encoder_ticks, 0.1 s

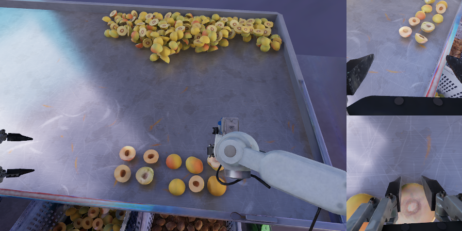R joints -136 -45 94 109 146 -18 57, 551 -155 27, 48 3 -88, 5 -100 0, 31. L joints 115 -15 -98 -97 -48 23 79, 397 367 196, 39 -73 -56, -88 -47 0, 100. Camera 129 -42 772, 60 6 -80, 10 -99 0
496,1538,3121,3283,3709,1838,2697,31,3362,1883,938,940,1500,2315,2951,100

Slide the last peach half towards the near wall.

498,1540,3120,3291,3711,1840,2701,30,3362,1883,938,940,1500,2315,2951,101
